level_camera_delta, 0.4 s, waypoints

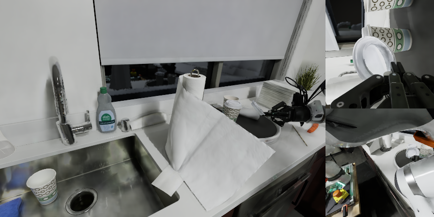R 536 326 725, -94 18 30, 17 98 -8, 5. Camera 438, 2 40 92, 100 -4 0

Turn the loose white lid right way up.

R503491508503499501496
